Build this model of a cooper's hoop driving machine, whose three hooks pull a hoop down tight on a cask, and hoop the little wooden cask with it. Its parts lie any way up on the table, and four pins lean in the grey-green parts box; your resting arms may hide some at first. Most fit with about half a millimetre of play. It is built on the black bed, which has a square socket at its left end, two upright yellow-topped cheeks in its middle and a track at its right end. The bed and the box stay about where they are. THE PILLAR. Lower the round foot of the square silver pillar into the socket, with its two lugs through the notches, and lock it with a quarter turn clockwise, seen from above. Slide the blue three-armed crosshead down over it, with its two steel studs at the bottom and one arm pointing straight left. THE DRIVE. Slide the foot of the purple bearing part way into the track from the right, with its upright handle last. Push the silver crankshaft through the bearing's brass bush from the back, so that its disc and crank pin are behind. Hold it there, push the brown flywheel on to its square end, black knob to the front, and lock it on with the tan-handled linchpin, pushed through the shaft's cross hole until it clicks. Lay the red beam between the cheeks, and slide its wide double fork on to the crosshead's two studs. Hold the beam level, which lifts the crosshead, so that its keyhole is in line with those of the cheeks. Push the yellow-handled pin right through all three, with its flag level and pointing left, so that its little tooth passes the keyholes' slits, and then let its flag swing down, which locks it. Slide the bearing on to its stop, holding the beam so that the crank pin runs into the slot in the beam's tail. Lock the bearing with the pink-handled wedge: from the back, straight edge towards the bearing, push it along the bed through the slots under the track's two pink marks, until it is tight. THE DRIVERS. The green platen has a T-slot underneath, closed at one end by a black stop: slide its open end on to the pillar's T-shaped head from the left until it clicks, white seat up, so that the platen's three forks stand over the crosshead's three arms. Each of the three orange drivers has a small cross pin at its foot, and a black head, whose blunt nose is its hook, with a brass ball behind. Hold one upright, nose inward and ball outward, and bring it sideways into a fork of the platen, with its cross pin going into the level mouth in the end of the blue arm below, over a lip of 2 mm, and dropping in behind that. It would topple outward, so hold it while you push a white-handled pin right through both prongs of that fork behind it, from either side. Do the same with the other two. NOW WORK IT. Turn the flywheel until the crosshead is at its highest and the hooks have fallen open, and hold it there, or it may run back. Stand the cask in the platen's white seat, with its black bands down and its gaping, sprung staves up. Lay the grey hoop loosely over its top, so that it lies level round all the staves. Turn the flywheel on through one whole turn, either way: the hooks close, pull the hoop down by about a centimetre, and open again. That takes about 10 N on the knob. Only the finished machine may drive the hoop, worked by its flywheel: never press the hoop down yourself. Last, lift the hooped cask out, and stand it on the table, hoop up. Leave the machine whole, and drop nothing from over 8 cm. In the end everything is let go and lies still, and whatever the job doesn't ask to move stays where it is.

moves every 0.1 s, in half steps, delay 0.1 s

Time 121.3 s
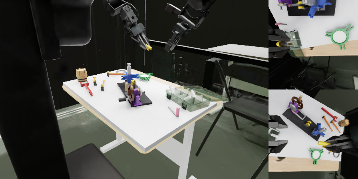C523 R540537471453585525559510580032e551456380 L517541500555581479578458546014e430444545

R470474555488514511500
R473482551490514510500
R473486546491510509500
R481490535493508507500e498490543
R482498527493506505500e497492534
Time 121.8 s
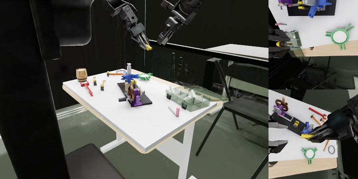C523 R533532484447582523566523571032e552454393 L517541500555580479578458546014e430444545

R488506518494506502500
R489506515495506503500
R489506512495504503500
R491506511497504502500
R490506510497504502500
